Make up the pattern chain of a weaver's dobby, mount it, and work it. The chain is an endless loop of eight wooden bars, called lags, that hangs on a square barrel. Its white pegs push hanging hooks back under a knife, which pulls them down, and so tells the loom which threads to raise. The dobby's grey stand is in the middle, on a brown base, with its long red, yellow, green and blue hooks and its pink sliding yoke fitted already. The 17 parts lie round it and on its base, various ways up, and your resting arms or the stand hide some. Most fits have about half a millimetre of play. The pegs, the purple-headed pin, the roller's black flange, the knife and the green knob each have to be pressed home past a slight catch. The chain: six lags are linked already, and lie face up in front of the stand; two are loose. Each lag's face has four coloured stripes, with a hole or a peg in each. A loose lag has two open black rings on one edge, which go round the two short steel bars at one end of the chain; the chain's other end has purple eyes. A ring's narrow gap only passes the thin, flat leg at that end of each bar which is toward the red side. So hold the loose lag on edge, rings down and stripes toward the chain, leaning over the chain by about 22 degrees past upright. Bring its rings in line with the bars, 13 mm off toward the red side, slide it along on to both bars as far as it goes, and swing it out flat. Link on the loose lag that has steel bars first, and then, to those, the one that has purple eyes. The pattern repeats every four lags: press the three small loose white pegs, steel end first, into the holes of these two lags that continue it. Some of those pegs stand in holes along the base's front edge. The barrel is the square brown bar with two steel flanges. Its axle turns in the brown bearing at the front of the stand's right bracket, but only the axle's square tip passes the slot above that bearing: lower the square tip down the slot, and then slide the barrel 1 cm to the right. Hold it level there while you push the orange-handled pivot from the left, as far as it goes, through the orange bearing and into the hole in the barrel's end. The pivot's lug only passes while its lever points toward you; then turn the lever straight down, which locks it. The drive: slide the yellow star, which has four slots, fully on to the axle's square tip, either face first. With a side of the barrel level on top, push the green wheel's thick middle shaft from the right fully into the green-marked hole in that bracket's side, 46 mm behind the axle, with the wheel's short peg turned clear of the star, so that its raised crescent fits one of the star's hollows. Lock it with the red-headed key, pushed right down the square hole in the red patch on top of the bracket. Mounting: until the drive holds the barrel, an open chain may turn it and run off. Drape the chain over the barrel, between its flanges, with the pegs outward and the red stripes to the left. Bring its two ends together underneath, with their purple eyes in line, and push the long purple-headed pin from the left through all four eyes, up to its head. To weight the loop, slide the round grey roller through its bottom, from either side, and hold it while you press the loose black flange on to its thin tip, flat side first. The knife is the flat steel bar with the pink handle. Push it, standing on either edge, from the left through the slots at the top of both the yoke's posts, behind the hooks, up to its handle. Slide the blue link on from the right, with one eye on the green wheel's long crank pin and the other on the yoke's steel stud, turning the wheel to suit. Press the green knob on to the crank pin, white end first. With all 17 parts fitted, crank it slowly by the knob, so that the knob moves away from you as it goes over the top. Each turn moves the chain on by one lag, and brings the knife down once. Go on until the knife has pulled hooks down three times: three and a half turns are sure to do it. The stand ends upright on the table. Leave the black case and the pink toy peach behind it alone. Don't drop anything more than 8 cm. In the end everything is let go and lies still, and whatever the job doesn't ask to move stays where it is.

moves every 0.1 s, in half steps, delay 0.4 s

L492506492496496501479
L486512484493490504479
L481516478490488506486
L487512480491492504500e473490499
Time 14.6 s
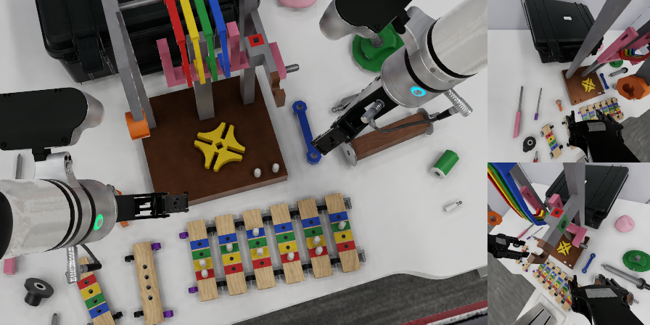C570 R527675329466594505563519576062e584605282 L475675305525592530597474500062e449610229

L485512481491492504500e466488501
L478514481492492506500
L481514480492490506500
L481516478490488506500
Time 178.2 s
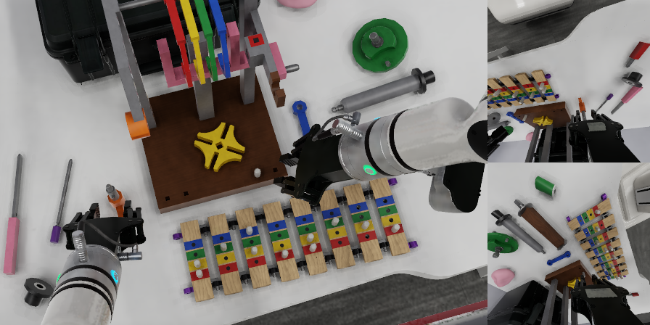C570 R512685319452586515475503403024e597604280 L460691308494577564400499491036e443608211

R495498505502498499500
R495498505
R493498502
R493498502
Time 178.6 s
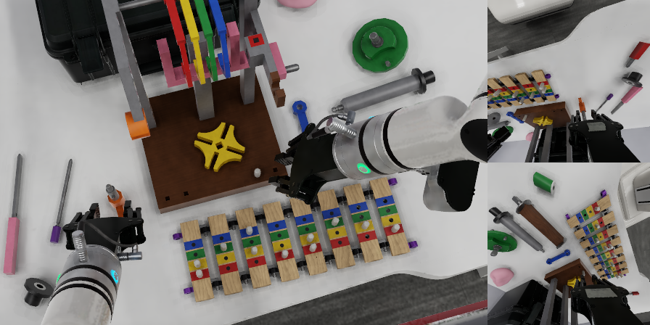C570 R511685319452586515475503403024e596604281 L460691308494577564400499491036e443608211

R493498502
R493498502
R493498502
hold
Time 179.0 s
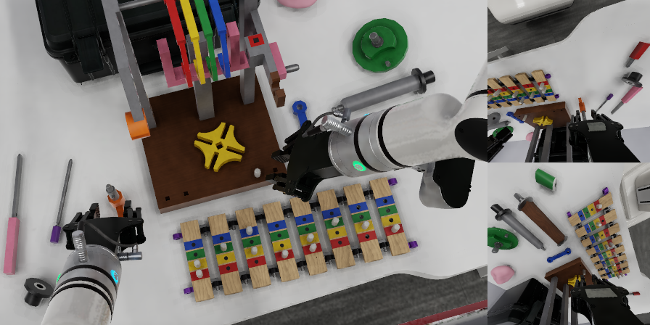C570 R510684320452586515476504403024e596603283 L460691308494577564400499491036e443608211

Re504494509
Re504494507
hold
hold
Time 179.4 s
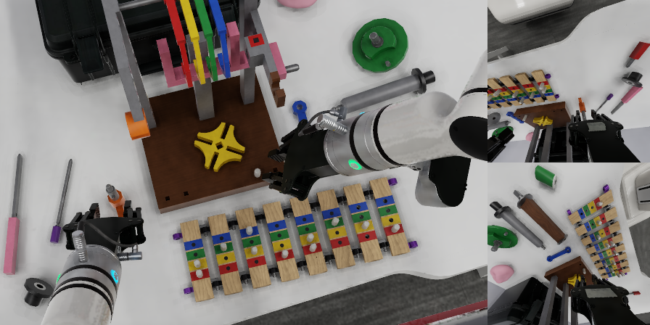C570 R509684320452586515476504403024e595603283 L460691308494577564400499491036e443608211

hold
R497508503
R493516504
R489518501
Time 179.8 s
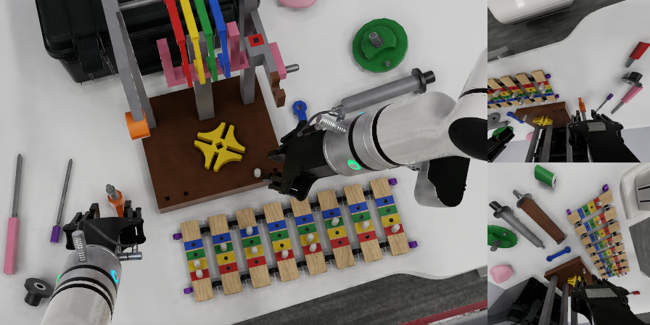C570 R508684320452586515476503403024e595602284 L460691308494577564400499491036e443608211

R486516498
R488514499
R490512499
R490510499
R492510500
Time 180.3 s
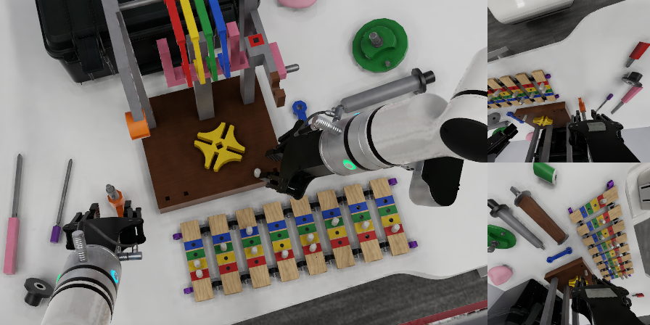C570 R508687321452586516475504403024e593603284 L460691308494577564400499491036e443608211

R490510497e495492511
R492508498e496492513
R495506503
R496506505
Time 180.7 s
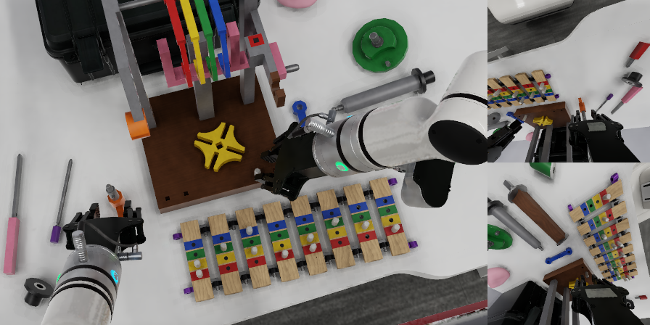C570 R506690322452586516475504403024e591603284 L460691308494577564400499491036e443608211

R496506501
R492504498
R494506498
R495504496
